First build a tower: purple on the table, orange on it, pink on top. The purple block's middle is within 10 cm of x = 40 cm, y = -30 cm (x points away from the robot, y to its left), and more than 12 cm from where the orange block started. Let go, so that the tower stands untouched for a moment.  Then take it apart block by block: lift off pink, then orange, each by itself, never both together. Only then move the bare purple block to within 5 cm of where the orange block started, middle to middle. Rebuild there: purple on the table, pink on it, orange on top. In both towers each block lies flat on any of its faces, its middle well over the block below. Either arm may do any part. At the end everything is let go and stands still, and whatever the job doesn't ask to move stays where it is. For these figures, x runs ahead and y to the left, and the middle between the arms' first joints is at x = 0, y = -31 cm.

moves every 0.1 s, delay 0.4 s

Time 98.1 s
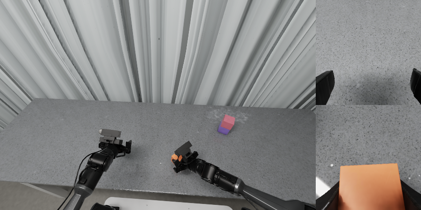C546 R529679329463574555583500556056 L452660342513564576599499484098

R536478519502517500490
R537479519502517500490
R538480519503517499490
R537480519503516499490
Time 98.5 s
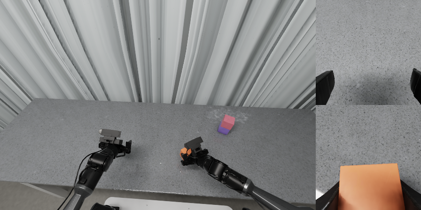C546 R541674334474574561592501539056 L452660342513564576599499484098

R538479519502517499490
R538479519502517499490
R539479518502517498490
R539480518502517498490
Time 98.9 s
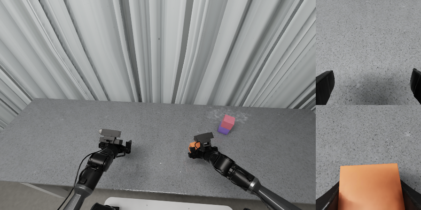C546 R553669339486574565598501520056 L452660342513564576599499484098

R540481519502517498490
R540483519501517497490
R540484519501517497490
R540484519501517497490
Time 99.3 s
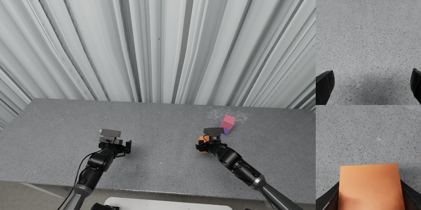C546 R565663344498574567600502501056 L452660342513564576599499484098

R541483519501517497490
R528487514501511497490
R526488513500510496490
R526489513500510496490
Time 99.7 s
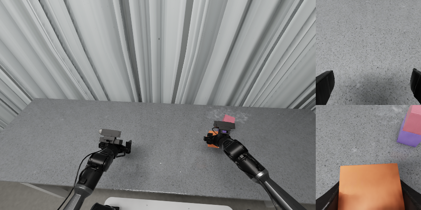C546 R578659349511574567598502482056 L452660342513564576599499484098

R527488513501511496490
R520491509501508497490
R517491508501507497490
R517491508501506497490
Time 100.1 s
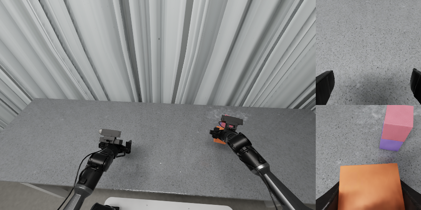C546 R586656352519574564595502469056 L452660342513564576599499484098

R517491508501506496490
R515491508501505496490
R514492507501505496490
R514492507501505496490
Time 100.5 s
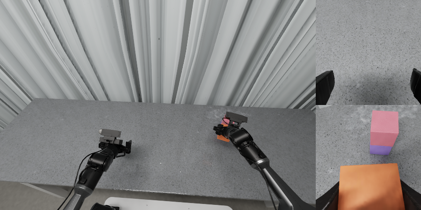C546 R591654354524574562592502462056 L452660342513564576599499484098

R514492506501505497490
R514491506501505497490
R511492505501504496490
R508494503501502496490
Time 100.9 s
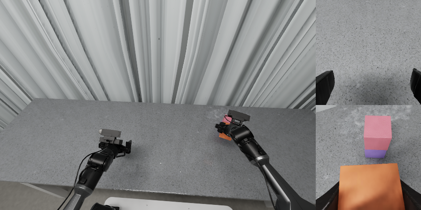C546 R594653356527574561591502458056 L452660342513564576599499484098

R507494503501502496490
R506494503501501497490
R506494503501501497490
R506494503501501496490
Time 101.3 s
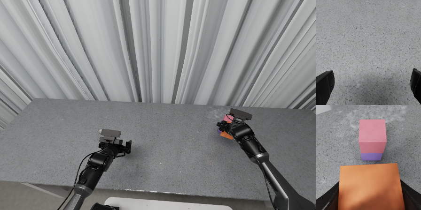C546 R596652356529574560589502455056 L452660342513564576599499484098

R505495502501501497490
R503497501
hold
hold
hold
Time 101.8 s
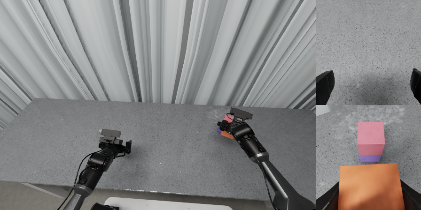C546 R597651357531573560589500454056 L452660342513564576599499484098

hold
R506501512
R513501524500501500490
R518501532
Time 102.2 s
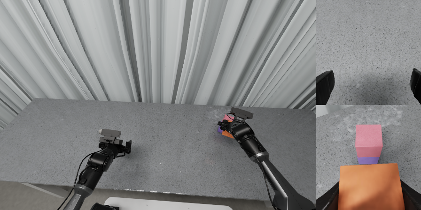C546 R597651357532573561589499454056 L452660342513564576599499484098

R518501535
R518500536501500501490
R518499536
R517498536
R517496535502499501490
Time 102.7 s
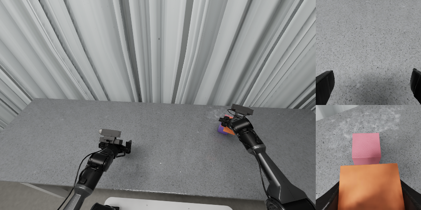C546 R602652364534573559587498452056 L452660342513564576599499484098

R515496532
R513496528503499501490
R509499519503499501490
R505502512504499501490
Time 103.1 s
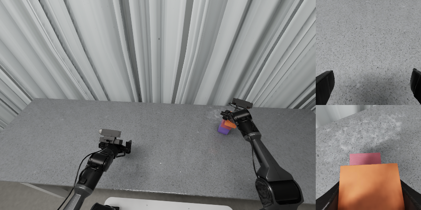C546 R610655378535575557587497450056 L452660342513564576599499484098

R501501506504499502490
R499500503505499502490
R499501500504499502490
R499500499504499501490
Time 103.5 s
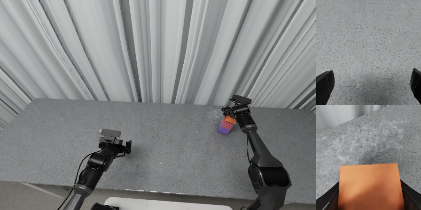C546 R614659386536575555586496450056 L452660342513564576599499484098

R499497498503499501524
R499495497503500501524
R499494496502500502516
R499493497503500502500
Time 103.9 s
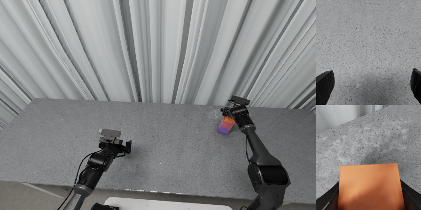C546 R614661387535574557587497450056 L452660342513564576599499484099

R498492497503499501500
R498492497
R499492497
R493484488504500501520
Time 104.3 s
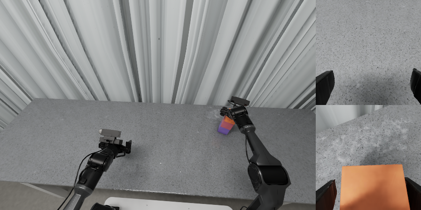C546 R615662387535574557587497450079 L452660342513564576599499484099

R488479479504500500520
R483476473504500499510
R481475470504500497500
R482477469503500497500
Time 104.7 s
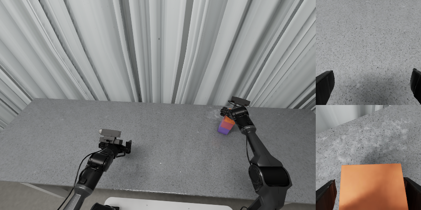C546 R614660386535574558587498450089 L452660342513564576599499484099

R483479469502500497500
R484480469502501497500
R484481469502501496500
R490490480500501497500
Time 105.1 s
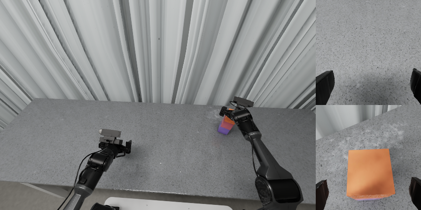C546 R608650377535569563587501451099 L452660342513564576599499484099

R497499491498501497500
R501506499497501497500
R501507501497501497500
R501507502497500498500
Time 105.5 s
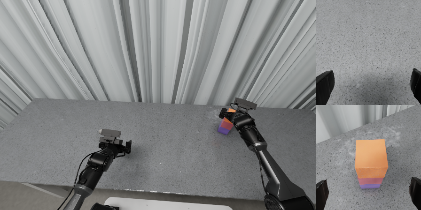C546 R602641367536565567587502451099 L452660342513564576599499484099

R501507502497500498500
R501507502497500498500
R501506502
R501505501
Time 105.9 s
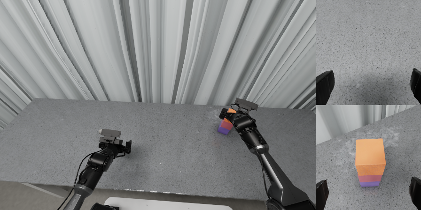C546 R602641366536565567587502451099 L452660342513564576599499484099

R500502501
hold
hold
hold
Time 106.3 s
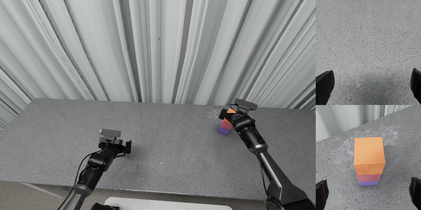C546 R602642366537566565587500450099 L452660342513564576599499484099

hold
hold
hold
hold
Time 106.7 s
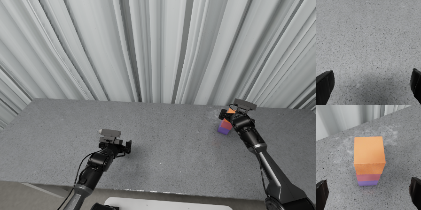C546 R602643366537566565587499451099 L452660342513564576599499484099

hold
hold
hold
hold
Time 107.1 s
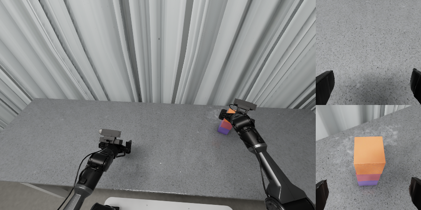C546 R602643366537566565587499451099 L452660342513564576599499484099

hold
hold
hold
hold
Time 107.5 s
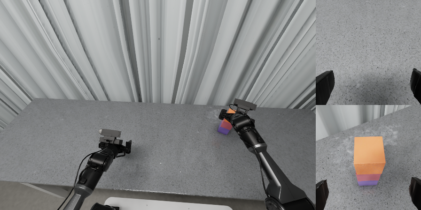C546 R602643366537566565587499451099 L452660342513564576599499484099

done
